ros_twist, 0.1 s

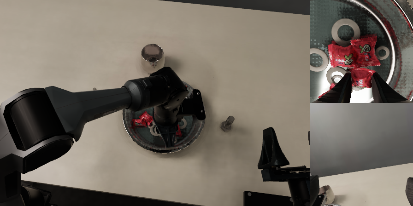R 180 -257 249, 98 20 4, 20 -93 -31, 100. L 242 -13 43, -1 1 -100, -97 -24 1, 24. Camera -13 -19 741, 42 6 -91, 13 -99 0

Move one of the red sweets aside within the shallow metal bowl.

right_twist: {linear: {x: 0.000, y: 0.000, z: 0.000}, angular: {x: 0.00, y: 0.00, z: 0.00}}
right_gripper: {position: 0.100}
left_twist: {linear: {x: 0.000, y: 0.001, z: -0.003}, angular: {x: 0.00, y: 0.00, z: 0.00}}
left_gripper: {position: 0.008}
